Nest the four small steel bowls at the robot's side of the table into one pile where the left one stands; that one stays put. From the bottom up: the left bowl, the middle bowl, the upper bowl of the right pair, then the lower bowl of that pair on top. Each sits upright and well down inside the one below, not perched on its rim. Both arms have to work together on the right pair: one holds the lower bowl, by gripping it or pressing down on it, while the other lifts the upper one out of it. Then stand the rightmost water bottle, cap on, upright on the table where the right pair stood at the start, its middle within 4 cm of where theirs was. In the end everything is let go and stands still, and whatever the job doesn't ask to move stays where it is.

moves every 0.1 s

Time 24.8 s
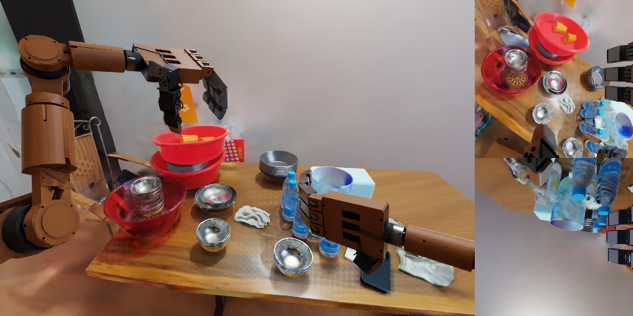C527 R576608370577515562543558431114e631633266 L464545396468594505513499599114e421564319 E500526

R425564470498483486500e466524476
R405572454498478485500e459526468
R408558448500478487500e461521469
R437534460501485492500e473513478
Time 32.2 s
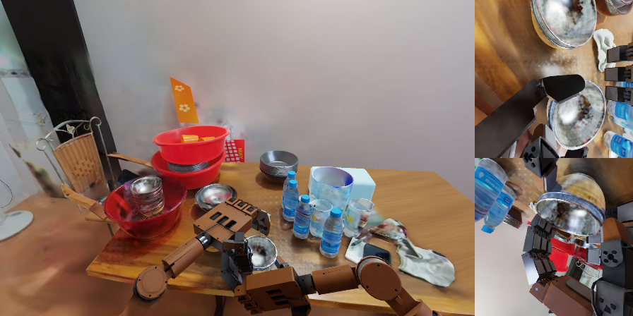C527 R519651370521502598587545480079e614636274 L504647371504598483490517598115e418638266 E500526

L499504499
L500499500
hold
hold
hold
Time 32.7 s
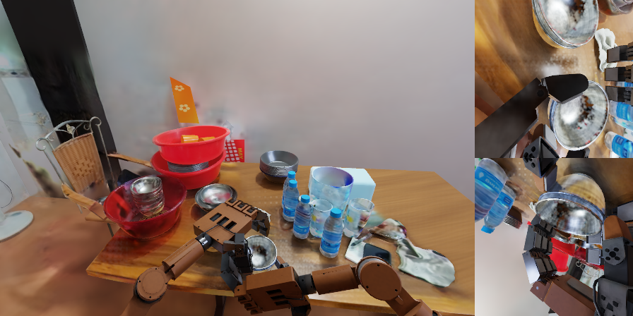C527 R519651370521502598587545480079e614636274 L503647371504598483490517598114e416638266 E500526

L503501504504501499494
L506502508509501498494
L503501506506500498476
L498500503501499499473
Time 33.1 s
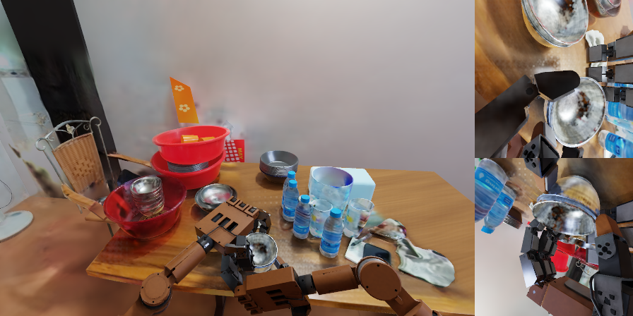C527 R519651370521502598587544480078e614636274 L505647373506599491491509599083e407637272 E500526

L499499501
L500499500
L505477504
L510457508
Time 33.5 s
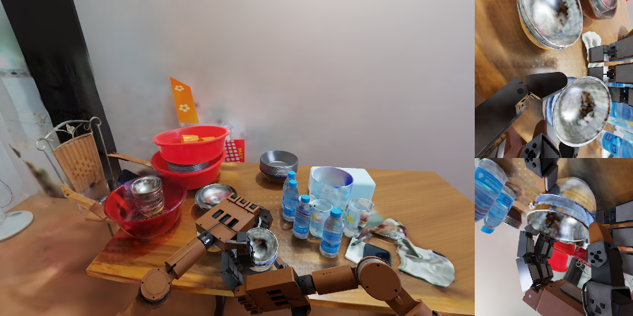C527 R519651370521502598587544480078e614636274 L506642374506599491491509599082e412637271 E500526

L497456511
L482461511
L486479507e499496510
L496494502e494499506
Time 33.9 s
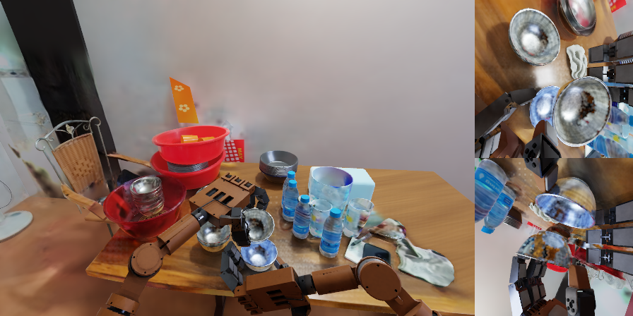C527 R519651370521502598587544480078e614636274 L503628378506599492491509599082e421634272 E500526

hold
hold
hold
hold
L497499502499499500500e501499501
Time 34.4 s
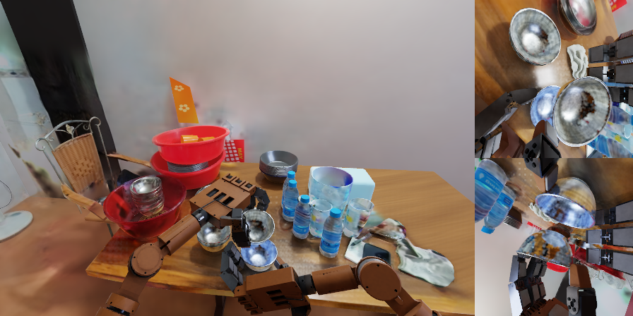C527 R519651370521502598587544480078e614636274 L503629377506599491491509599082e421634273 E500526

L490498507498497500500e504498501
L480497513497493501500e508497501
L470496517495489501500e511496501
L460499521493486501500e512496501
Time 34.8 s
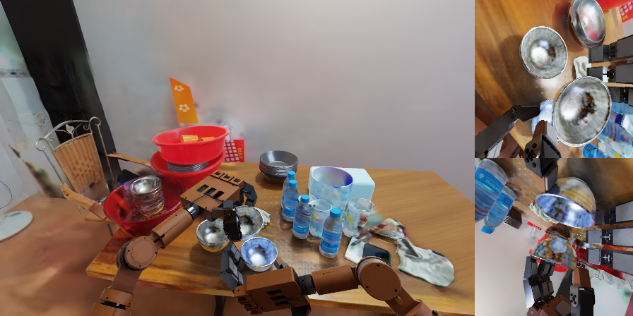C527 R519651370521502598587544480078e614636274 L493628383507599485479516597082e424633273 E500526

L454502521492484501500e513495502
L452505519491483501500e513495501
L454507515491484500500e511495501
L461506510493487500500e509496501
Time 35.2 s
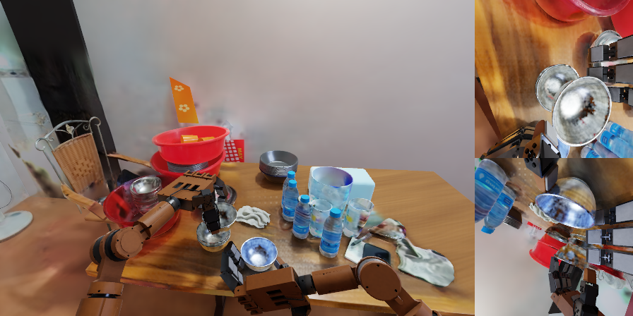C527 R519651370521502598587544480078e614636274 L474630390511596475458527587082e428632273 E500526

L476504506496492500500e506497500
L491502502498496500500e502499500
hold
hold
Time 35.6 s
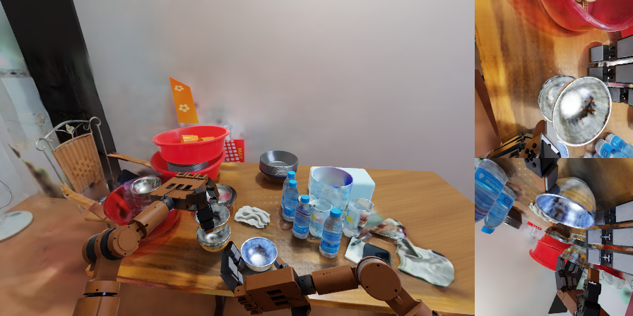C527 R519651370521502598587544480078e614636274 L470631391513595473453530583082e429631273 E500526

hold
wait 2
L499508499e496502498
L499523497498500500500e493506493
L499528496e494506492
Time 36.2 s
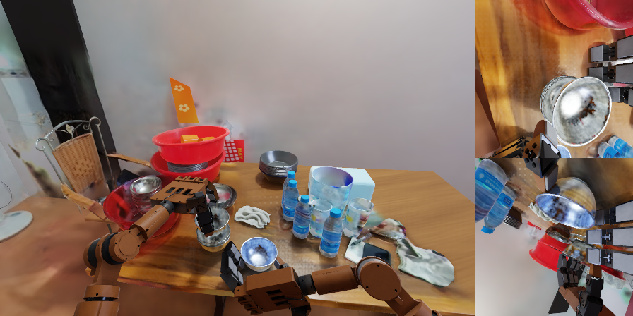C527 R519651370521502598587544480078e614636274 L470636391513595472453530583082e428633272 E500526

L499515498e497503495
L500504499
hold
hold
hold
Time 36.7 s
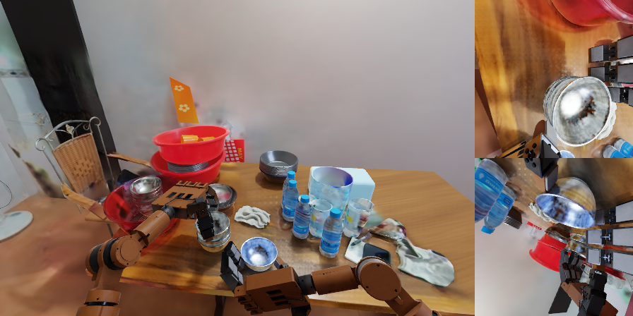C527 R519651370521502598587544480078e614636274 L470638390513595472453531583082e427633271 E500526

L500499500499500501535
L500499500499500501535
L500499501500500500511
hold
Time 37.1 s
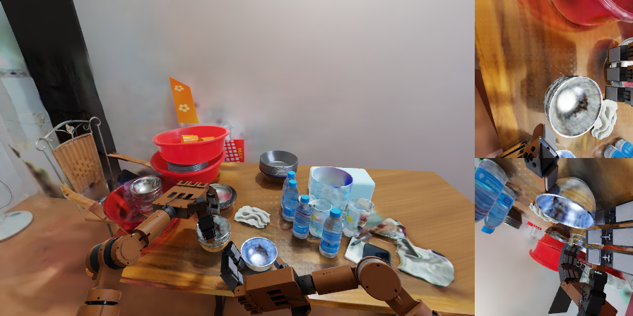C527 R519651370521502598587544480078e614636274 L470638390512595471453531583115e428633271 E500526

hold
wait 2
L500493496
L500486493
L488471492
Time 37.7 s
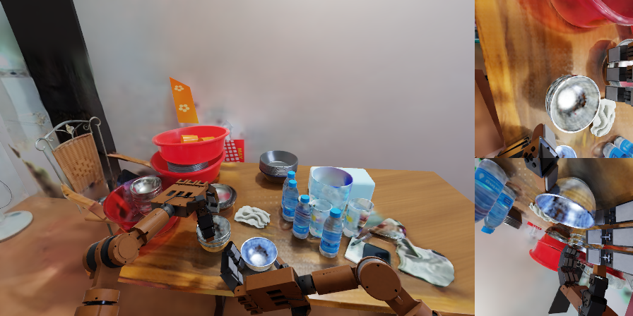C527 R519651370521502598587544480078e614636274 L469634388512595471453531583115e429633271 E500526

L475458491
L464458493e497493517
L459463495e491493520
L457465495
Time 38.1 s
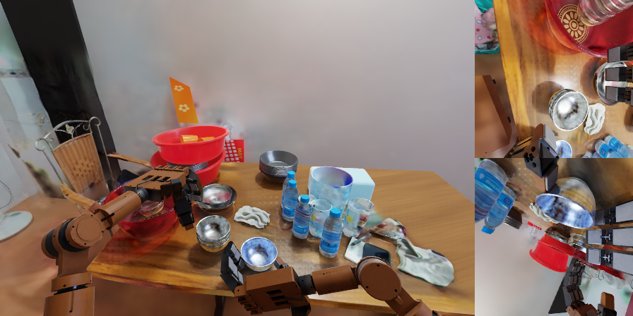C527 R519651370521502598587544480078e614636274 L454618386512595471453532582115e426630279 E500526

L457464495
L456464495
L456464495
L456464495e488480530
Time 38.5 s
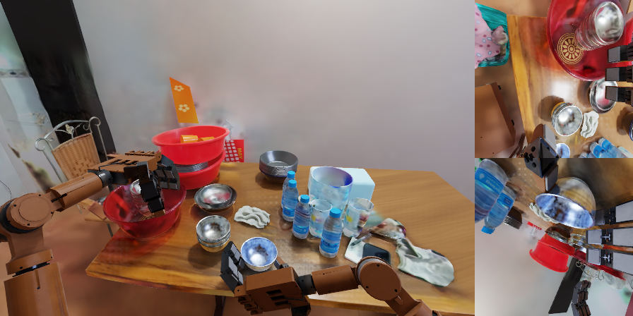C527 R519651370521502598587544480078e614636274 L435604384512595471453531582115e417626290 E500526

L456464495e491476531
L476478497
L494492500
hold
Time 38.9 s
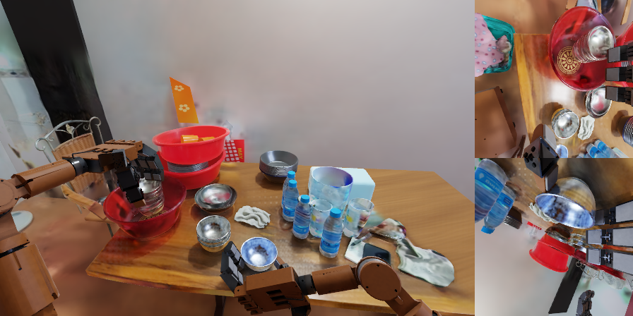C527 R519651370521502598587544480078e614636274 L427596383512595472453531583115e415621297 E500526

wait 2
R500489500
R500479500
R492471504
R484467509
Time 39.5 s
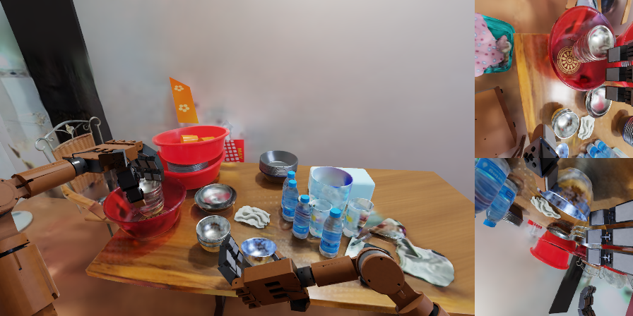C527 R517643371521503598587544480078e612633278 L427596383512595471453531583115e415621297 E500526

R480465510
R480464510
R480465510
R480465510
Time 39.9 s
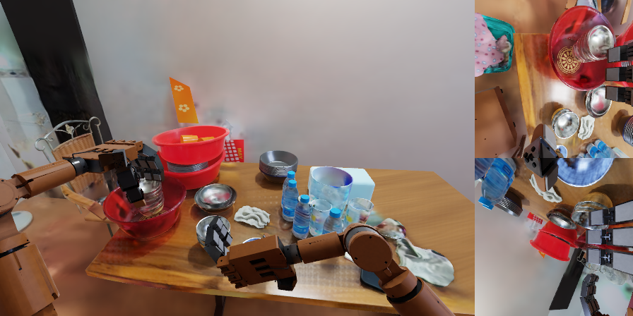C527 R508628375521502598587545480078e605628287 L427596383512595471453531583115e415621297 E500526

R488479506
R496493502
hold
hold
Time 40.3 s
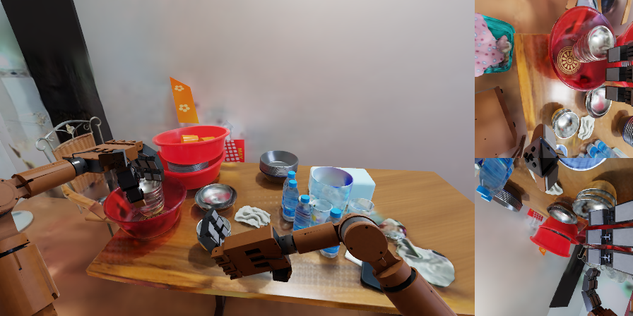C527 R506624376521502598587545481078e603626291 L427596383512595471453531583115e415621297 E500526

hold
R500489490500500500533
R499478480500500500533
R498484486501500500510
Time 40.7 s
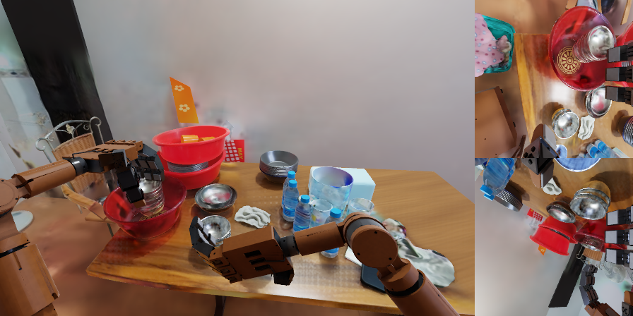C527 R506620371521502598587545481111e603626290 L427596383512595471453531583115e415621297 E500526

R500495497
hold
hold
hold
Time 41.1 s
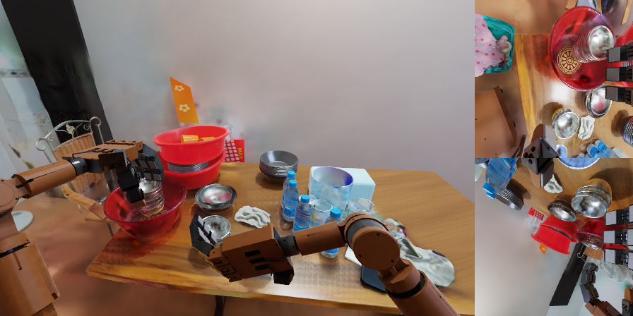C527 R506619371521501598587545480110e604627289 L427596383512595471453531583115e415621297 E500526

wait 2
R508515496500499500500e510507490
R525549483500498500500e531522466
R538575469499497500500e547529446
R533565469e540521452
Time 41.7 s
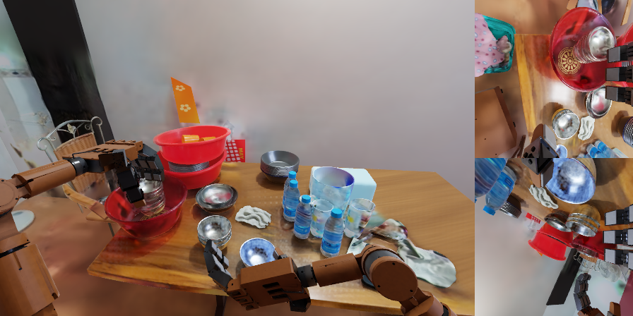C527 R516640363518501598588545483110e614634277 L427596383512595471453531583115e415621297 E500526

R516529484e518508477
R503505496
hold
hold
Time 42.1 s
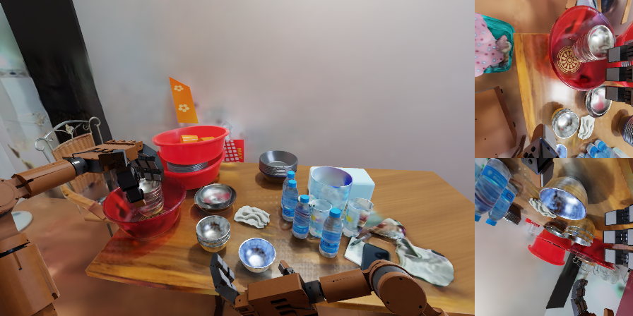C527 R518644360518502598588544483110e618635272 L427596383512595471453531583115e415621297 E500526

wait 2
R500503508e498498504
R502510526e494495512
R503515538e491492518
R503512531e492492516
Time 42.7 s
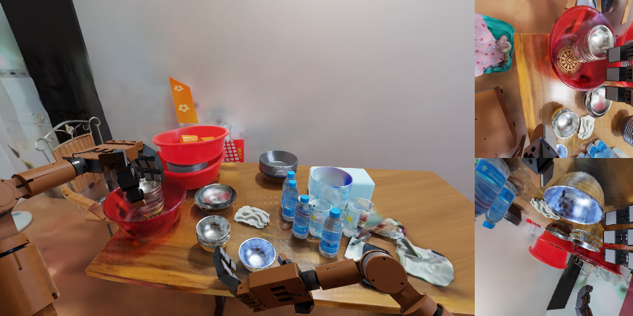C527 R520648371518501598588545483110e616634276 L427596383512595471453531583115e415621297 E500526

R501505513e496496508
R499501502
hold
hold
